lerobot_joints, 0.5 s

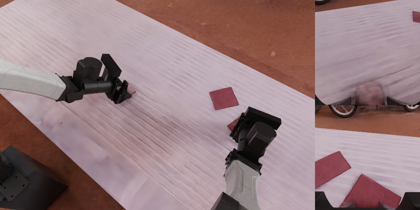R joints 3 136 90 21 -8 -3, 622 -249 15, 89 19 -42, 20 -98 -1, 43. L joints -10 113 56 25 8 5, 481 206 14, 81 -27 -52, -32 -95 0, 66. Camera 183 -193 698, 41 32 -86, 62 -79 0
{"right_j1.pos": 3.5, "right_j2.pos": 135.8, "right_j3.pos": 90.0, "right_j4.pos": 20.7, "right_j5.pos": -7.7, "right_j6.pos": -3.2, "right_grip.pos": 58, "left_j1.pos": -9.7, "left_j2.pos": 112.9, "left_j3.pos": 56.0, "left_j4.pos": 25.3, "left_j5.pos": 7.5, "left_j6.pos": 4.6, "left_grip.pos": 89}

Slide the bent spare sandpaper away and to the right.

{"right_j1.pos": -2.8, "right_j2.pos": 148.4, "right_j3.pos": 109.7, "right_j4.pos": 11.6, "right_j5.pos": -11.9, "right_j6.pos": -5.4, "right_grip.pos": 59, "left_j1.pos": -9.7, "left_j2.pos": 112.8, "left_j3.pos": 56.1, "left_j4.pos": 25.2, "left_j5.pos": 7.5, "left_j6.pos": 4.7, "left_grip.pos": 69}
